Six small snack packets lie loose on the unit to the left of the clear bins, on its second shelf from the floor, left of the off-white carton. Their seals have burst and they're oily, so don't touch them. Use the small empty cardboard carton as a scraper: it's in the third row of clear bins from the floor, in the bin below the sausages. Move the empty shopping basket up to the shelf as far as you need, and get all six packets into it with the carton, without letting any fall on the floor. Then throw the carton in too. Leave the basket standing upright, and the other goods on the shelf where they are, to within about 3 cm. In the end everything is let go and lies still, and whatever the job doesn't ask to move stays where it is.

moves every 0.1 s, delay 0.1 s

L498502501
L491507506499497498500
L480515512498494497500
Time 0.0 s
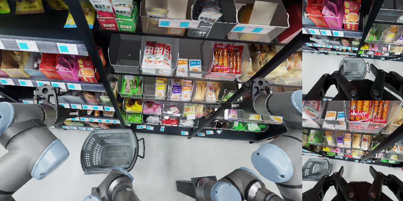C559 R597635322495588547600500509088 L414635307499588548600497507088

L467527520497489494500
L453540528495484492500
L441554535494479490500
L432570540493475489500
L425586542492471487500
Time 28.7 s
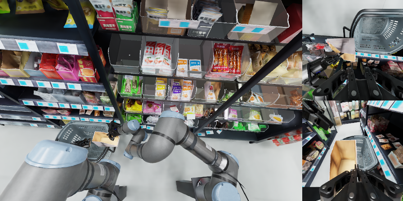C559 R415763317425566495504512599002 L391736301514579560401516502028

R499501499
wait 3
L499502502
L498508507
L498517514
L498528522499500499500
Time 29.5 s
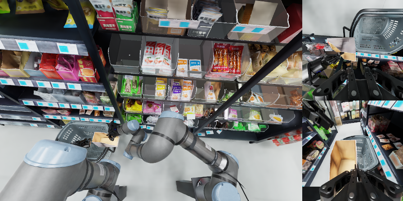C559 R415763317425566495503512599002 L391737302514579560401516502028

L501538529
L505546532499501498500
L510549533
L513547529
L513538523500500498500
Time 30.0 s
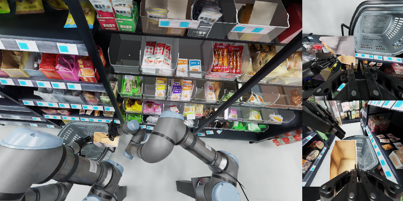C559 R415763317425566495503512599002 L392748311515579560402517502028

L510527515
L506516509
L503509504
L501504502
L500502501
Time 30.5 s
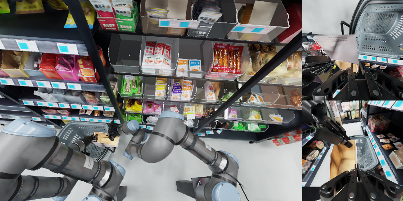C559 R415763317425566495504512599002 L394755314516579560402519502028

hold
hold
hold
hold
L500500500500500500472
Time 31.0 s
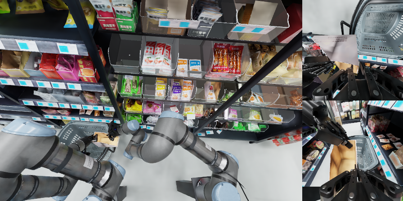C559 R415763317425566495504512599002 L394755314516579560402519502028

L500500500500500500472
L500500500500500500472
hold
L500500500500500500488
hold
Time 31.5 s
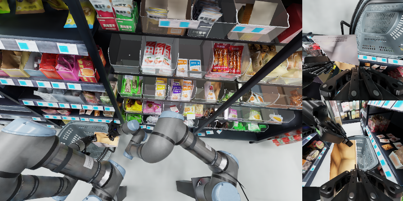C559 R415763317425566495504512599002 L394755314516579560402519502002

hold
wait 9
R500500500500500500520
R500500500500500500520
R500500500500500500520
R500500500500500500520
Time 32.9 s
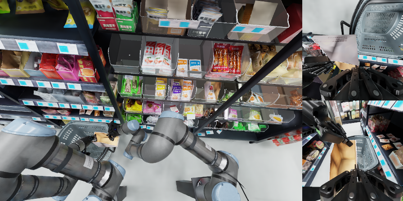C559 R415763317425566495504512599013 L394755314516579560402519502001

R500500500500500500509
hold
hold
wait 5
R518485501500500500518
R535469502500500500518
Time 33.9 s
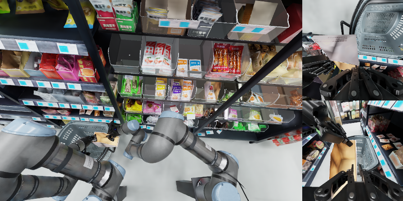C559 R415763317425566495504512599022 L394755314516579560402519502001

R552454502500500500518
R563444503500500501518
R552454502500500501506
R537468501
R522481500
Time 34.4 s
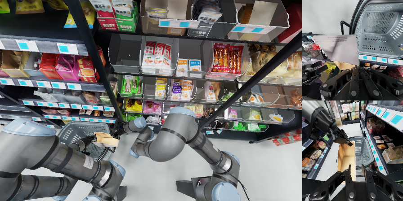C559 R430750318425566495504512599040 L394755314516579560402519502001

R511491500
R505495500
R502498500
hold
hold
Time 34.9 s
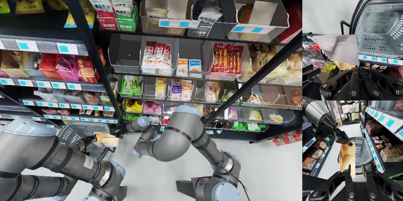C559 R432747318425566495504512599040 L394755314516579560402519502001

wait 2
L494499504502499501499
L475496514505496503499
L449492529510491505499
L420487544517487507499
L396481555523483509499
L380476561529481510499
